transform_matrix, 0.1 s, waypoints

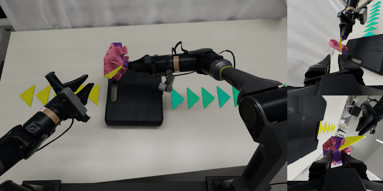R 377 -1 198, 12 94 -32, -37 35 86, 26. L 295 136 242, 83 -52 -21, -47 -44 -76, 23. Camera -4 2 762, 44 -5 -90, -3 -100 4
right matrix: -0.923 -0.365 0.121 0.377 -0.013 0.345 0.938 -0.001 -0.385 0.865 -0.323 0.198; gripper: 0.026
left matrix: -0.302 -0.470 0.829 0.295 -0.731 -0.444 -0.518 0.136 0.612 -0.763 -0.209 0.242; gripper: 0.023

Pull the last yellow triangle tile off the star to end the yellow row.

right matrix: -0.919 -0.375 0.124 0.377 -0.015 0.348 0.937 -0.002 -0.394 0.859 -0.325 0.198; gripper: 0.000
left matrix: -0.249 -0.561 0.789 0.286 -0.662 -0.496 -0.562 0.108 0.707 -0.663 -0.248 0.236; gripper: 0.022
